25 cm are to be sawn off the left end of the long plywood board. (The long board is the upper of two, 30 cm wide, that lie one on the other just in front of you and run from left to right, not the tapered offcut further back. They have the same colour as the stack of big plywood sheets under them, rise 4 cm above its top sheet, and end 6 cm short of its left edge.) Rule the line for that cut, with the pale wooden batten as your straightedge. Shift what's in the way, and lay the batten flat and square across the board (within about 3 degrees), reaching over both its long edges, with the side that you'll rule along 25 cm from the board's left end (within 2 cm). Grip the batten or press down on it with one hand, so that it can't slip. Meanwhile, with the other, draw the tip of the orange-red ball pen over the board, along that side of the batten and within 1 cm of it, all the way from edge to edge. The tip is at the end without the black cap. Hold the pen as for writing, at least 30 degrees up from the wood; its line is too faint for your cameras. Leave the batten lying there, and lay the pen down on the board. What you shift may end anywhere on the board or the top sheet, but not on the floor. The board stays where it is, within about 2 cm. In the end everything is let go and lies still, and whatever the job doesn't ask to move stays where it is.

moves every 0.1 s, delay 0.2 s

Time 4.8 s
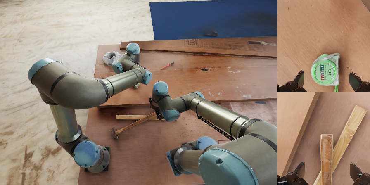C559 R523737343500600500543501410087 L488731406500600500438500421088

R500511500499500500483 L499510500
R500510500 L499509499500499500500
R500509500 L499508499
R500508500 L499507499
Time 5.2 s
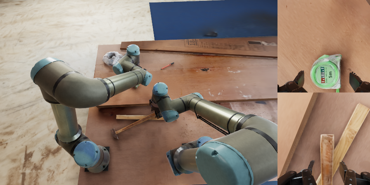C559 R522741343500600500543500410052 L488734406500600500438500421088

R500508499 L499507500
R500505499 L499505500
R500504500 L499505500
R500504500 L499505500
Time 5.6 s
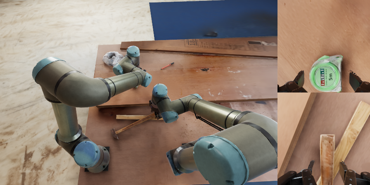C559 R523744343500600500543500410052 L488736406500600500439500421088

R500504500 L499504500
R500503499 L499502500
L499502499
R500502500500499499460 L499502499500499500460
